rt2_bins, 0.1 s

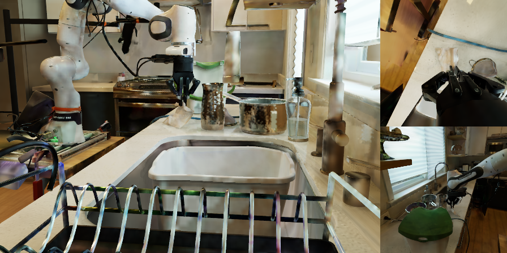R 580 -178 87, -2 -1 -100, 82 57 -2, 9. Camera 907 -1489 252, -22 96 -19, 98 22 0

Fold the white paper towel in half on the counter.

0 124 125 126 128 128 128 255
